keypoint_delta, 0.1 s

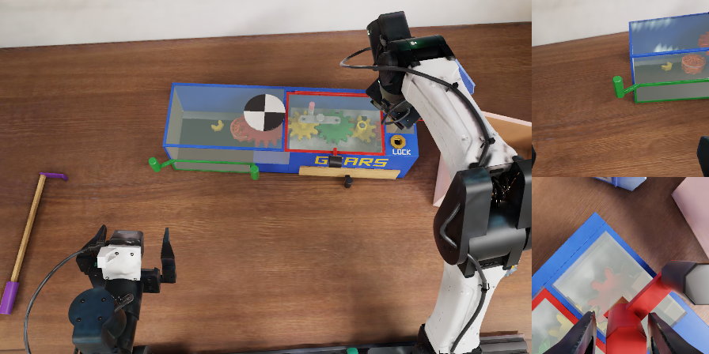R 246 742 433, 28 93 23, 66 -1 -75, 33. L -227 714 185, -2 29 96, 99 13 -2, 99. Camera 885, -1 93 37, 100 1 0

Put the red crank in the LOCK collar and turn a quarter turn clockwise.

R499501498502500497497500504 L500500500
